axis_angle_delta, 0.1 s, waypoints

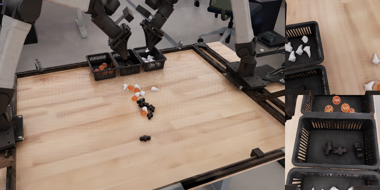R 289 -153 87, -3 63 -77, 100 3 -2, 15. L 212 -9 108, -15 -66 -74, -98 21 1, 17. Camera -727 264 595, 77 -29 -57, -35 -94 0

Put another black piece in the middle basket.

right position: 1.5 0.0 -2.1; rotation: 0.66 -0.51 0.54 3.2; gripper: 0.0
left position: 6.7 -3.5 -1.7; rotation: -0.38 -0.04 0.92 14.7; gripper: 0.0
